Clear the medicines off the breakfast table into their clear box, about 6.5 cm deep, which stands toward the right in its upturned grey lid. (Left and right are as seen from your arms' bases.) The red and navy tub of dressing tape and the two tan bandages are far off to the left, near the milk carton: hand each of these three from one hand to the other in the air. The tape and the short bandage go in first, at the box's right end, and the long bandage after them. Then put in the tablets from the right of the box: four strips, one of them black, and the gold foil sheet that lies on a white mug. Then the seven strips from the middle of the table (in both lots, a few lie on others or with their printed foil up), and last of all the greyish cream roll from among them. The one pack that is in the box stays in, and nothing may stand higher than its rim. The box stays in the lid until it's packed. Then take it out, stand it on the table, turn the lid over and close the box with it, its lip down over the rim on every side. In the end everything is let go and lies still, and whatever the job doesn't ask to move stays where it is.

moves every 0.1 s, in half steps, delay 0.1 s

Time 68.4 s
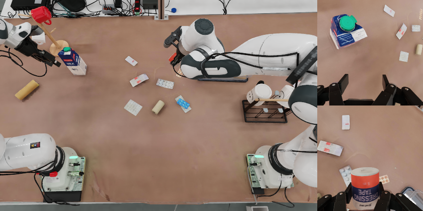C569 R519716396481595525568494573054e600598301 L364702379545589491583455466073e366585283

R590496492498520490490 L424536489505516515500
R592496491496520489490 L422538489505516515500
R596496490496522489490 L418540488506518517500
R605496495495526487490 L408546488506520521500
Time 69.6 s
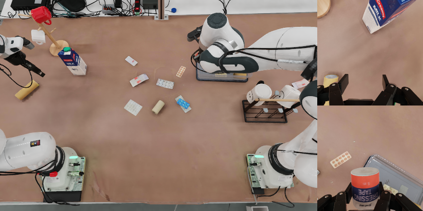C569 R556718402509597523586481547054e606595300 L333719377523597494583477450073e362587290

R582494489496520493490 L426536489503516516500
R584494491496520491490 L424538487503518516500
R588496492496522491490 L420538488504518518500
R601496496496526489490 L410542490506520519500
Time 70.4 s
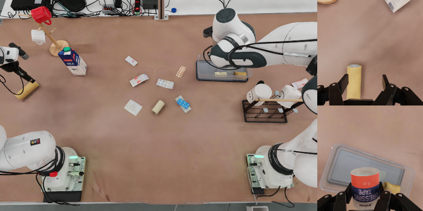C569 R580719404525596516592472528054e608594301 L313730376508600499579493440073e357590297

R578500500498520490490 L428534488501518516500
R580502502498520490490 L455522491500514510500
R584506503498522488490 L476510495499510506500
R587506505498522488490 L485500497499510504500
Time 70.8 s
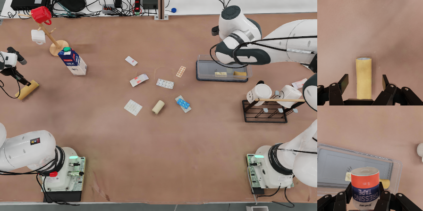C569 R592719405531594512593467518054e610594302 L304735375502600500577499436073e355592300

R594508509497524486490 L487496498499508504500
R599508514497526484490 L487496497499508504500
R576504513498520488490 L487496498499506504500
R571504516498520488490 L491496498
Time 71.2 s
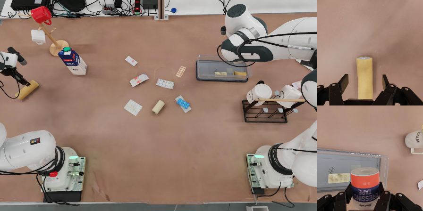C569 R605721405538592506592462508054e610595304 L303735375501600500576499434073e355593301

R569506517498518488490 L494498499
R562512516498518488490 L496498501
R558520515498516490490
R541538512498512492490
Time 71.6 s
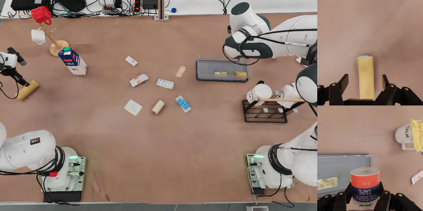C569 R614722407543590501590457500054e609597307 L302735374500600500575500433073e355593300

R528552508499508494490
R514572507
R504588509
R498586509
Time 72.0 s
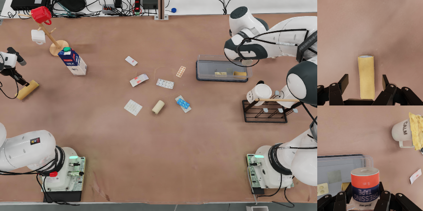C569 R619729407547588499588453498054e606600311 L302735375500600500575500433073e355593300

R496582511
R495568513501504506490
R495546513501504506490
R495538513501504506490
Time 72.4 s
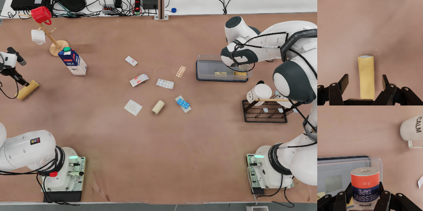C569 R619741407548588499588452498054e602606316 L302735375500600500575500433073e355593300

R495532513501504506490
R494530511502504508490
R494528509501504506490
R495526507501504506490
